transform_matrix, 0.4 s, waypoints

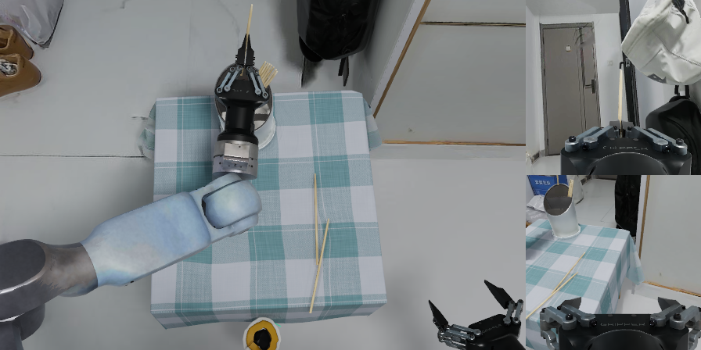R 302 -320 172, 77 24 -59, 29 -96 -1, 103. L 730 20 307, 98 -12 18, -10 -99 -11, 3. Camera 174 17 1129, 35 -1 -94, -4 -100 0
right matrix: 0.565 0.287 0.774 0.302 0.161 -0.958 0.238 -0.320 0.810 -0.010 -0.587 0.172; gripper: 0.103
left matrix: -0.191 -0.104 0.976 0.730 -0.088 -0.989 -0.122 0.020 0.978 -0.109 0.179 0.307; gripper: 0.003

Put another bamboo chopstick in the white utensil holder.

left matrix: -0.188 -0.108 0.976 0.730 -0.088 -0.988 -0.126 0.028 0.978 -0.110 0.177 0.231; gripper: 0.000
